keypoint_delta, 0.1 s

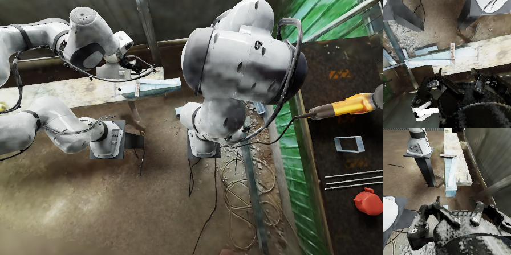R 1 811 396, -76 65 -11, -14 0 99, 88. L -304 734 370, 0 100 -1, -100 0 3, 87. Camera 936, 1 99 13, 100 -1 0

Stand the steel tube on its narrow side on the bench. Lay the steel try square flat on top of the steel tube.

R500500500499500504501500495 L499499500496499500505499501
